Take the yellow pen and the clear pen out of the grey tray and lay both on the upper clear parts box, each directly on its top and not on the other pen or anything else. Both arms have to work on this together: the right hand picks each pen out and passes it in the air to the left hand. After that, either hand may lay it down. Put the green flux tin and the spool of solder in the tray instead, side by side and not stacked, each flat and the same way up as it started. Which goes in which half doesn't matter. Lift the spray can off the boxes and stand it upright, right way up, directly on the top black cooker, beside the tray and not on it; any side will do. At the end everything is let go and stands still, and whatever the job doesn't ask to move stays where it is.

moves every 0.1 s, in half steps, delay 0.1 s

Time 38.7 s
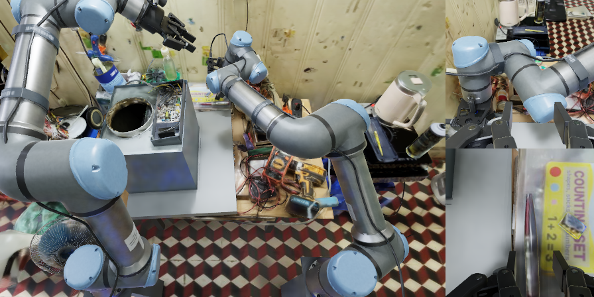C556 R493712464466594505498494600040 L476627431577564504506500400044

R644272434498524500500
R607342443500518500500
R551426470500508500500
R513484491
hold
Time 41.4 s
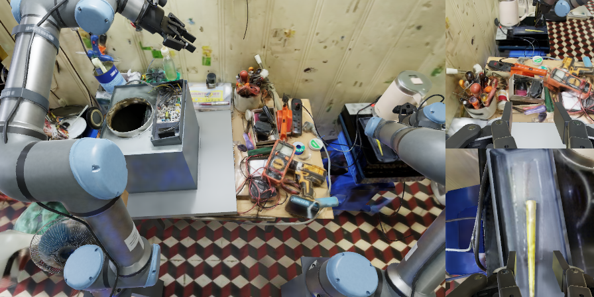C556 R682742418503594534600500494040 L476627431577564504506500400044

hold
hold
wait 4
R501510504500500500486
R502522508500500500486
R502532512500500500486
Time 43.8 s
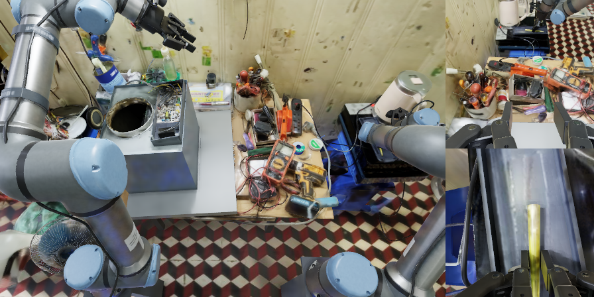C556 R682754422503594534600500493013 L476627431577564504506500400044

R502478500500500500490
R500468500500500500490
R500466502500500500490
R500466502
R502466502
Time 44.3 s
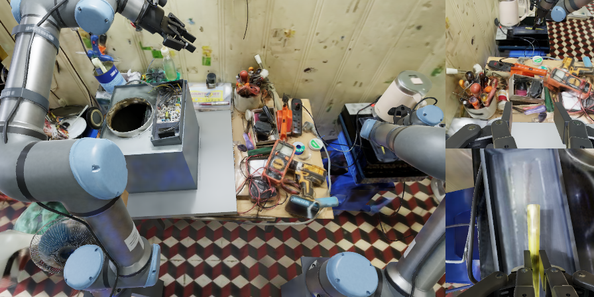C556 R682749422503594534600500493010 L476627431577564504506500400044

R502478502
R502492502
hold
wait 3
R479492520502494502490
R418460571505476505490
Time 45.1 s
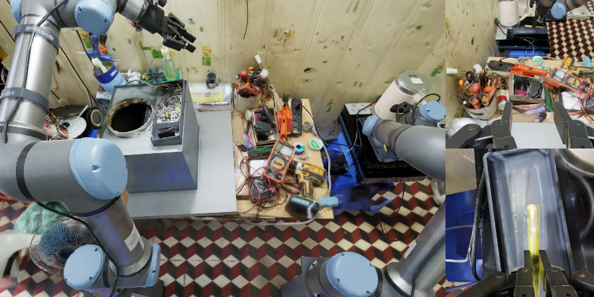C556 R682745422502594534600500493010 L476627431577564504506500400044

R323412638510448508490
R218358685517422513490
R288392626514442510490
R231366617515432513490
R151326600518416517490
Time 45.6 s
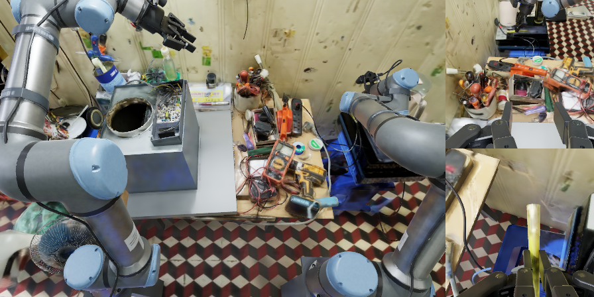C556 R641725450481590539594506533010 L476627431577564504506500400044

R185340587517426515490
R166326534518424519490
R310400506510456510490
R162316482518422519490
R318398474510458510490
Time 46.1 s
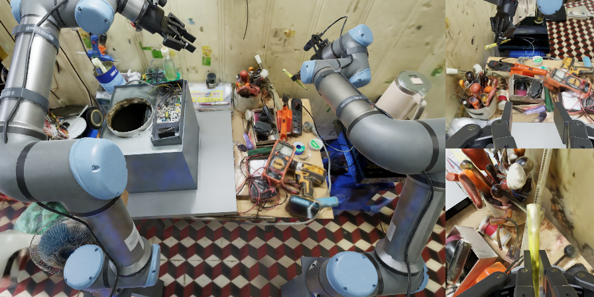C556 R572690463450581530561509579010 L476627431577564504506500400044

R189318431518428521490
R202316388517428523490
R234334400514436520490
R300364392512448518490
R341386394509456517490
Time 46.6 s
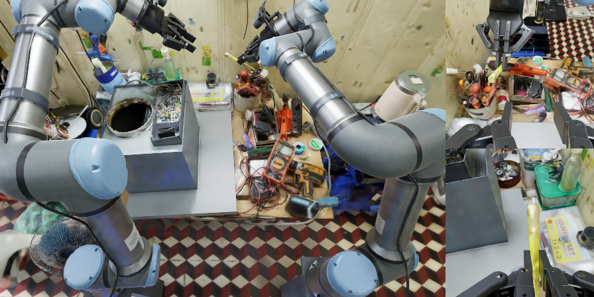C556 R512655446429570508515504599010 L476627431577564504506500400044

R340384388509456517490
R435446447503482507490
R485484487
R500496498
hold
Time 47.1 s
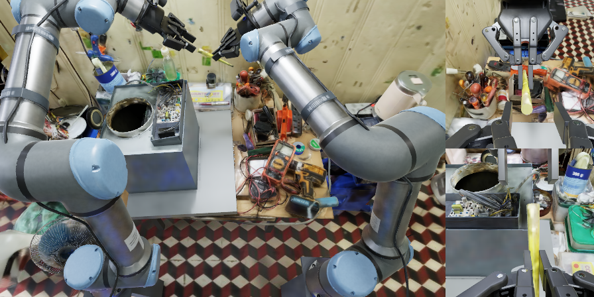C556 R491640431423564496494500600010 L476627431577564504506500400044

hold
hold
hold
hold
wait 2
L508508500500500500487
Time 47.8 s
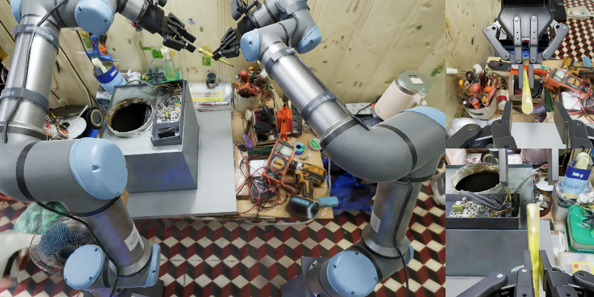C556 R491639431423564496494500600010 L476627431577564504506500400044

L517516503500500500487
L523522504500500500488
L523522506
L523524506
L523524506
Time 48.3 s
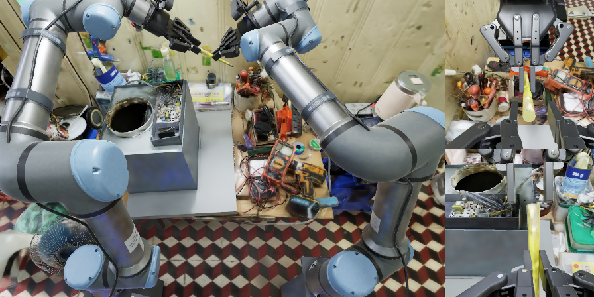C556 R491639431423564496494500600010 L480631431577564505506500400032

L523524506
L522524506
L520522506
L517520505
L513514504
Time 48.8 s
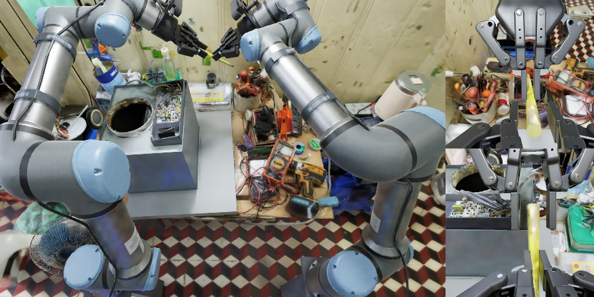C556 R491639431423564496494500600010 L485635432577564505506500400032

L509512502
L502506502
L502506502
L500504502500500500485
L500504502500500500485
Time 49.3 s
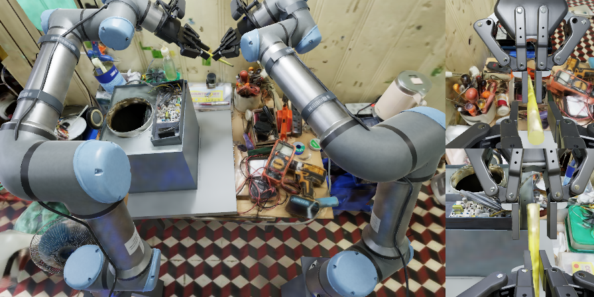C556 R491639431423564496494500600010 L486637433577564504506500400031

L500504502500500500468
L500502502500500500482
R500500500500500500518 L494512501500500500484
R500500500500500500518 L488522500500500500486
R504500499500500508518 L482530499500500500486
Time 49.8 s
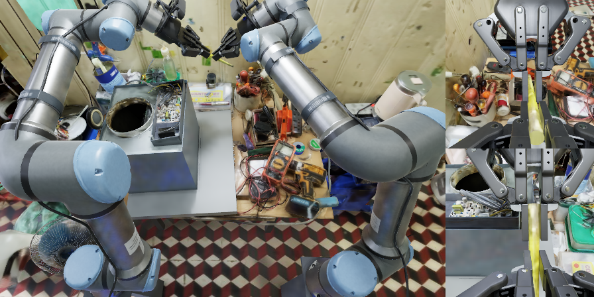C556 R491639431423564496494500600015 L486638433577564504506500400013

R506502501501500516508 L482526499500498500486
R511506502500500522500 L486520501
R511508502499500525500 L490514500
R513506502499500525500 L500496502
R513506502499500525500 L508482500
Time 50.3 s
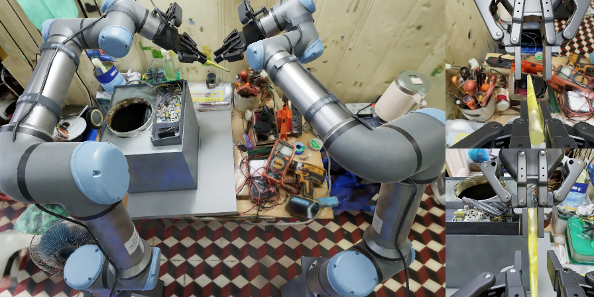C556 R493640431415552495494500600028 L483643432577564505507500400013

R513508502498500523500 L517472503
R513510502496500523500 L516474501
R509510502497500515500 L513482502
R505508503 L508488500
R500506502 L504498501
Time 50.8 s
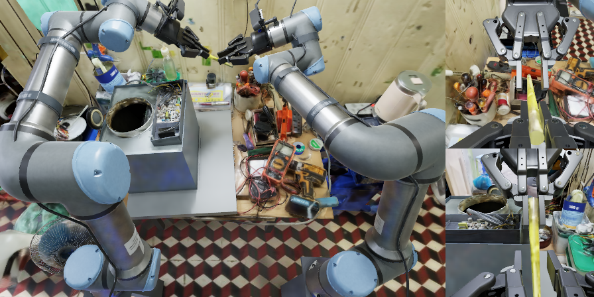C556 R495641431408538495494500600028 L486637433577564505507500400013

R500506502 L502498502
R498504502500500498487
R498502502500500498487
R498502502500500500473
R500502502500500500485
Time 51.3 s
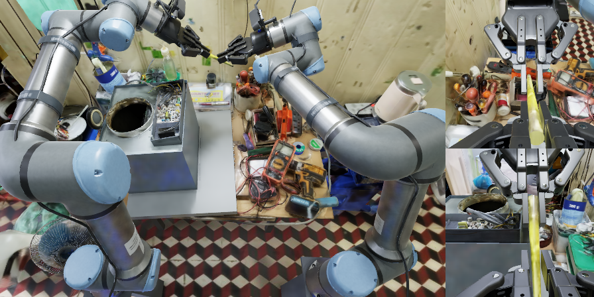C556 R495641431408539495494500600015 L486637433577564505507500400013

R507496503500500500486 L492494500500500500540
R515490501500500500492 L483486497500500500540
R521482504500500500492 L475478497500500500540
R521478502502500500492 L475474495500500500540
R519478502 L475474497500500500540
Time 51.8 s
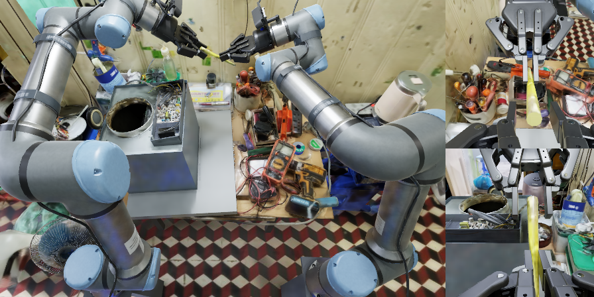C556 R497639431408538494494500600009 L484635432577564505506499400042

R519478502 L475474495500500500539
R521478502 L477474494502500500526
R521478502 L475474495502500500514
R521480502 L475474495
R519478502 L475476495
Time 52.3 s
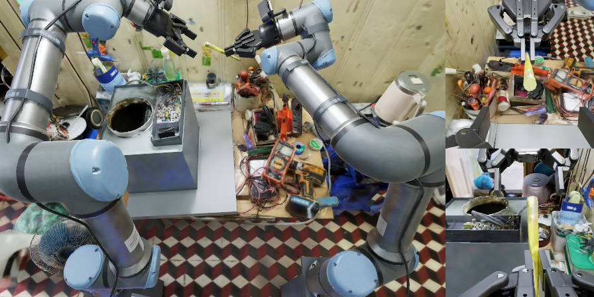C556 R501635432408539495494500600009 L478630431577564505506500400087

R513488502 L485486497
R504494501 L496492499
hold
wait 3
R494514511500502498492
R474552536498506490492
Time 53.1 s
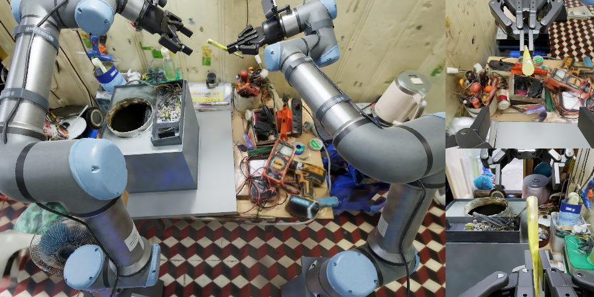C556 R503633432408539495494499600009 L476628431577564505506500400087

R449606571496510478492
R424658602494514469492
R409698621494518460492
R402728627496520456492
R401742621499522453492
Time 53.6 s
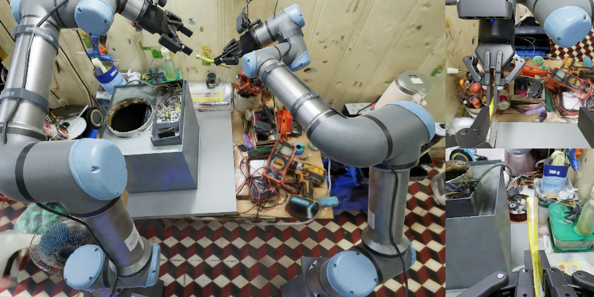C556 R489663451418557502504503600009 L476628431577564505506500400087

R405742610501524455492
R414728592504524458492
R428698571503520465492
R448656549505514473492
R469598530503510483492
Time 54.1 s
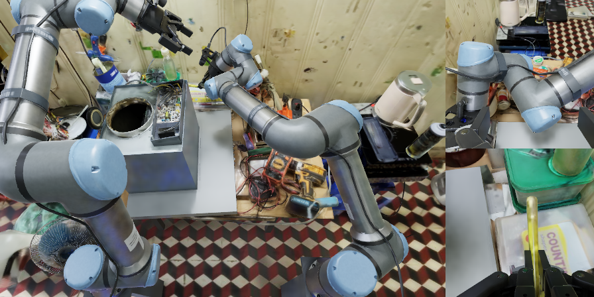C556 R470713472442580515522497598009 L476628431577564505506500400087

R486546513502504491492
R495512505
hold
hold
R500504498
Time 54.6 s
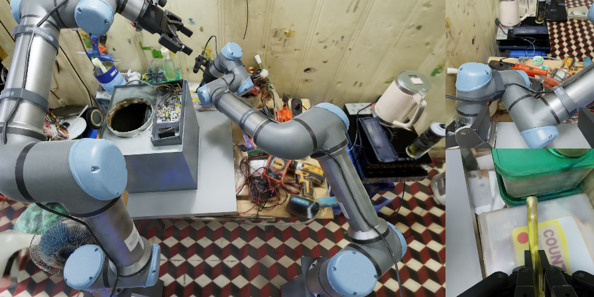C556 R467721475447583518524494597009 L476628431577564505506500400087

R500504498
hold
hold
hold
R500514500
R500524500
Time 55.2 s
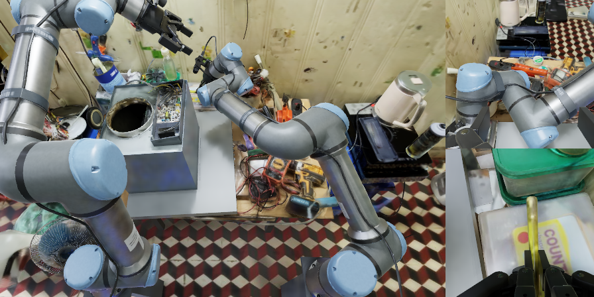C556 R467722475447583518524494597009 L476628431577564505506500400087

R502534500
R502536500
R502536500
R500532500
R500524500
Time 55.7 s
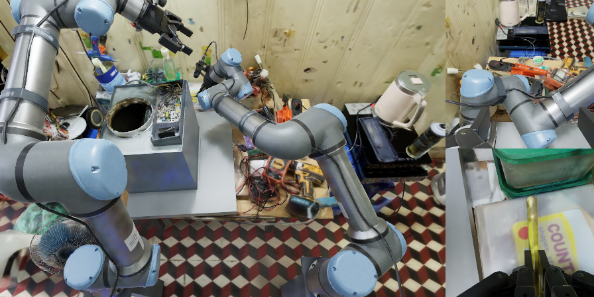C556 R467728475447583518524494597009 L476628431577564505506500400087

R500516502
R500512500
R502508500
R502504500
R502502500500500500514
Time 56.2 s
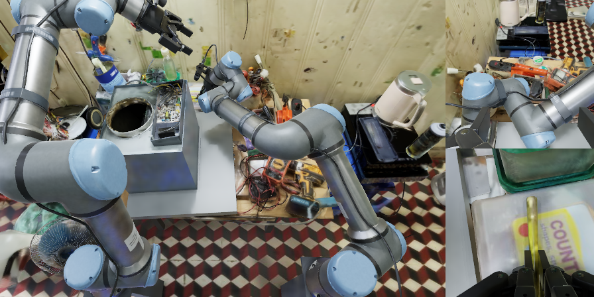C556 R467731475447583518524494597009 L476628431577564505506500400087

R500502500500500500512
R500490500500500500512
R500476502
R500478502
R500470502
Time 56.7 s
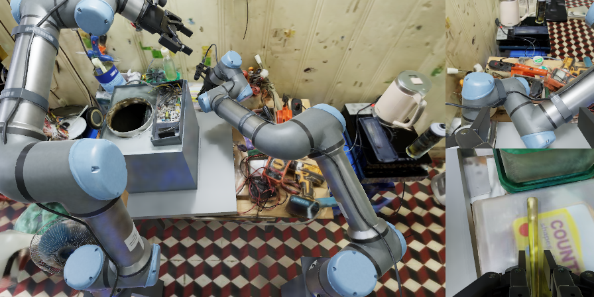C556 R467730475447583518524494597020 L476627431577564505506500400087

R500468500
R500460500500500502540
R500460502500500502540
R500474502500500502540
R502486502500502500540
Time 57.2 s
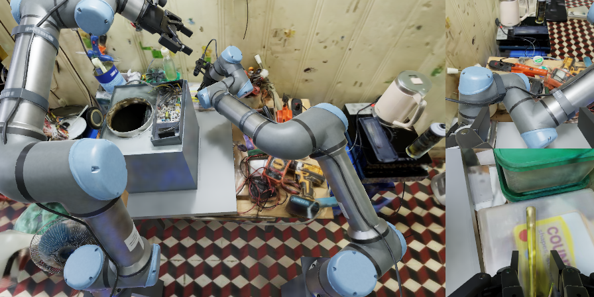C556 R467724475447583518524494597040 L476627431577564505506500400087

R500494502500500500532
R500496500500500500520
R500494500500500500508
hold
hold
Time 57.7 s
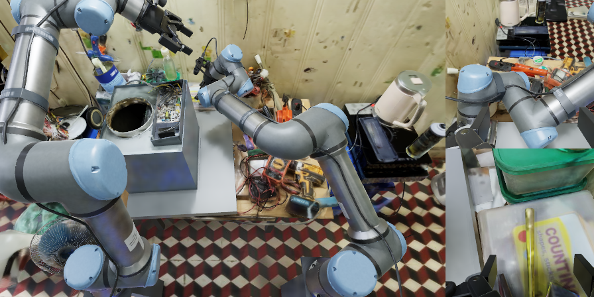C556 R467723475447583518524494597078 L476627431577564505506500400087

hold
hold
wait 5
R527478501502498498500
R598422500506494487500
R691352488511488473500
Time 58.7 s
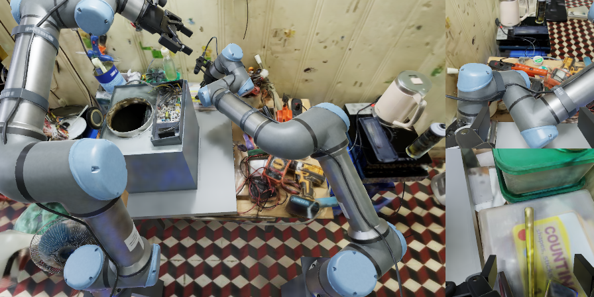C556 R470721475448583518524494597078 L476627431577564505506500400087

R765306461512484465500
R685368464508488476500
R685378444506486477500
R672392432504486477500
R681388424502486477500
